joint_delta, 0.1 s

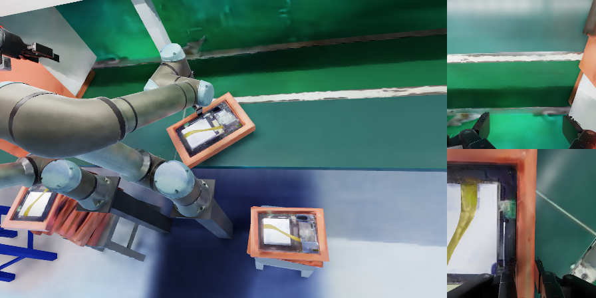R joints 71 -100 136 -127 -91 37, 367 -208 823, 0 0 -100, 82 57 0, 25. L joints 71 -127 113 -104 -82 -14, 375 277 1149, 48 0 -88, 2 100 1, 88. Camera -253 -540 1612, 47 22 -86, 10 -98 -19

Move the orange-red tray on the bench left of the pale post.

R619505495505500740476
